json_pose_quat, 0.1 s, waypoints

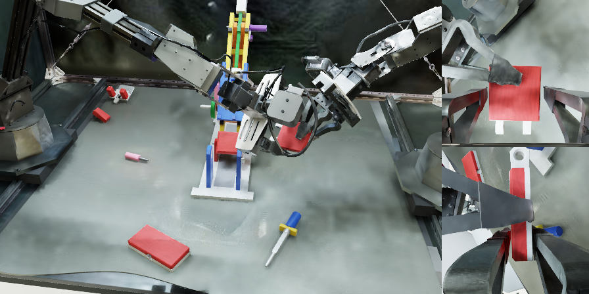R -51 -155 150, -32 68 -66, 46 -50 -73, 14. L -44 -137 146, 31 -69 -65, -71 29 -64, 66. Camera -745 -87 587, 82 11 -56, 13 -99 0
{"right": {"position": [-0.051, -0.155, 0.150], "rotation": [0.407, -0.865, -0.290, 0.050], "gripper": 0.014}, "left": {"position": [-0.044, -0.137, 0.146], "rotation": [0.028, 0.426, -0.803, 0.415], "gripper": 0.066}}

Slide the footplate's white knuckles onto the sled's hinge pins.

{"right": {"position": [-0.051, -0.153, 0.152], "rotation": [0.408, -0.865, -0.287, 0.051], "gripper": 0.000}, "left": {"position": [-0.043, -0.136, 0.146], "rotation": [0.027, 0.424, -0.805, 0.415], "gripper": 0.026}}
